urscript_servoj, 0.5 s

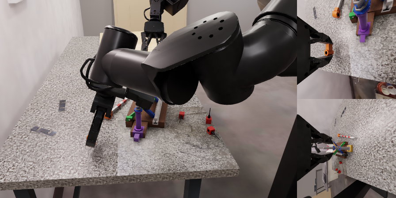R joints -117 -60 146 -104 124 7 -39, 402 -168 164, -3 70 -71, -100 -4 0, 37. L joints -54 42 -65 -85 -61 -36 -64, 516 209 38, 34 6 -94, -16 99 0, 48. Camera 242 755 499, 16 -86 -48, -98 -18 0
servoj([-2.0336, -1.0520, 2.5427, -1.8105, 2.1633, 0.1155, -0.6791]) # right
rq_move(164) # right
servoj([-0.9379, 0.7351, -1.1363, -1.4784, -1.0583, -0.6296, -1.1223]) # left
rq_move(136) # left

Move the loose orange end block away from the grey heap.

rq_move(162) # right
servoj([-0.8464, 0.8293, -1.1305, -1.6424, -1.0663, -0.5520, -1.1385]) # left
rq_move(245) # left
